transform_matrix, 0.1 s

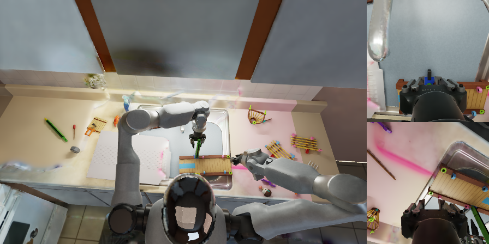R 374 -248 111, 42 17 -89, -46 89 -5, 35. L 442 -41 65, -20 0 -98, 10 -99 -2, 29. Camera -95 11 1228, 52 3 -85, 6 -100 1
right matrix: -0.782 -0.456 0.425 0.374 -0.426 0.889 0.169 -0.248 -0.455 -0.048 -0.889 0.111; gripper: 0.035
left matrix: 0.974 0.101 -0.201 0.442 0.102 -0.995 -0.005 -0.041 -0.201 -0.016 -0.980 0.065; gripper: 0.029

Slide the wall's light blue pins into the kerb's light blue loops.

right matrix: -0.825 -0.299 0.478 0.377 -0.289 0.952 0.097 -0.277 -0.485 -0.058 -0.873 0.104
left matrix: 0.974 0.099 -0.202 0.442 0.101 -0.995 -0.004 -0.042 -0.201 -0.017 -0.979 0.065; gripper: 0.030
